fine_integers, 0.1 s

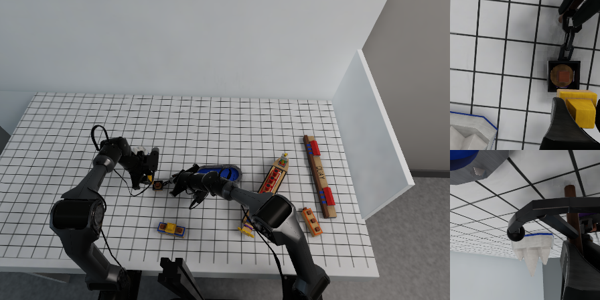R 359 156 66, 39 66 -64, -85 52 3, 9. L 347 249 86, 3 -25 -97, -100 -8 -1, 30. Camera -101 -35 988, 54 0 -84, 3 -100 2
35851,15558,6644,-11279,20415,5598,869,34685,24933,8561,21777,-20089,2944,3011

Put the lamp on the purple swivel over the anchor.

35833,15538,6606,-11283,20424,5595,0,34792,23354,7551,21897,-19979,2967,1874
